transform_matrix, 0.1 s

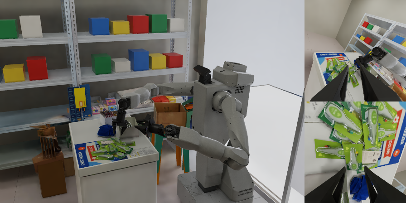R 770 42 78, 24 8 -97, 97 -4 23, 49. L 702 283 237, 71 -71 3, -61 -59 53, 29. Base. Camera 1105 1664 904, -32 -88 -34, -94 34 0
right matrix: 0.014 0.972 0.236 0.770 0.996 -0.035 0.083 0.042 0.089 0.234 -0.968 0.078; gripper: 0.049
left matrix: 0.354 -0.612 0.707 0.702 0.391 -0.590 -0.706 0.283 0.850 0.527 0.031 0.237; gripper: 0.029
base: 0.000 0.000 0.000

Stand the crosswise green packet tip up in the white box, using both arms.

right matrix: 0.061 0.974 0.219 0.771 0.992 -0.083 0.096 0.035 0.112 0.211 -0.971 0.045; gripper: 0.050
left matrix: 0.355 -0.613 0.705 0.702 0.395 -0.586 -0.708 0.282 0.847 0.530 0.034 0.236
